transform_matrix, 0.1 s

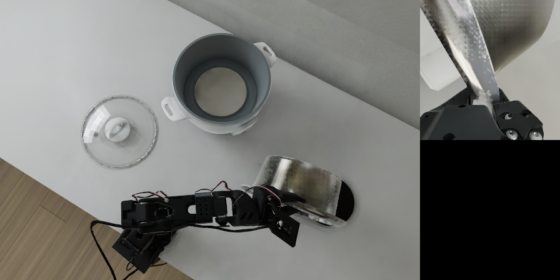R 210 -214 216, 64 -72 -26, 71 43 56, 8. Camera 65 -112 891, 19 15 -97, 61 -79 0
matrix: 0.297 0.705 0.644 0.210 0.545 0.429 -0.721 -0.214 -0.785 0.564 -0.257 0.216; gripper: 0.008

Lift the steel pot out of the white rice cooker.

matrix: 0.403 0.676 0.617 0.189 0.530 0.377 -0.759 -0.217 -0.746 0.633 -0.206 0.204; gripper: 0.000
